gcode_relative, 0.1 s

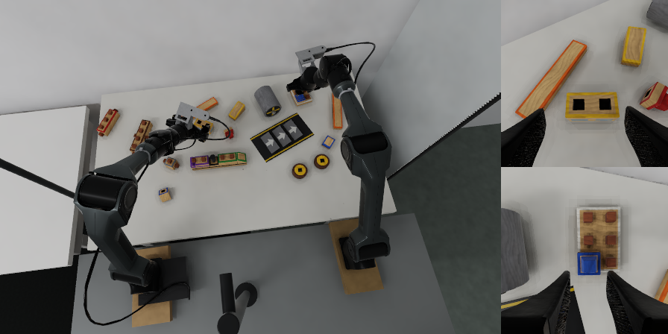R 552 -234 87, 27 5 -96, 21 -98 1, 39. L 461 151 71, 63 -32 -71, -48 -88 -3, 82. Camera -46 -5 908, 37 -2 -93, -9 -100 -2

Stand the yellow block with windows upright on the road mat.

T1 G91 G1 X0.0 Y0.0 Z0.0 A0.0 B0.0 C0.0 S37.5
T2 G91 G1 X0.0 Y0.0 Z0.0 A0.0 B0.0 C0.0 S82.5
